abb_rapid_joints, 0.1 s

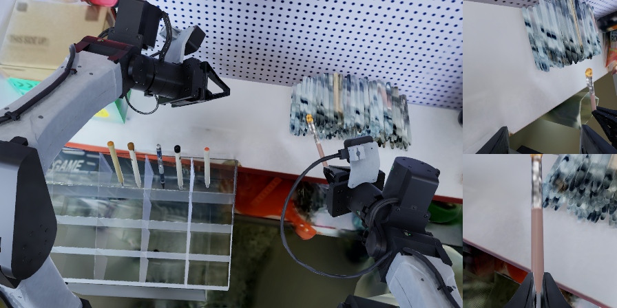R joints -13 55 18 -4 -27 -16, 281 -218 89, 77 29 -57, 30 -95 -7, 7. L joints -15 105 82 -33 43 -15, 406 6 166, 22 -76 -61, -32 -64 69, 49. Camera -2 1 701, 46 -4 -89, -1 -100 4
T_ROB_R: MoveAbsJ [-13.5,54.5,18.1,-3.8,-27.3,-16.0], vmax, fine, tool0;
T_ROB_R: g_MoveTo 7.5;
T_ROB_L: MoveAbsJ [-14.7,105.5,82.5,-33.1,43.2,-15.4], vmax, fine, tool0;
T_ROB_L: g_MoveTo 48.8;

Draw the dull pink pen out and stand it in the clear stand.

T_ROB_R: MoveAbsJ [-4.5,60.4,16.1,11.4,-23.8,-10.9], vmax, fine, tool0;
T_ROB_R: g_MoveTo 0.0;
T_ROB_L: MoveAbsJ [-14.1,109.9,87.4,-35.1,48.4,-18.7], vmax, fine, tool0;
T_ROB_L: g_MoveTo 49.6;
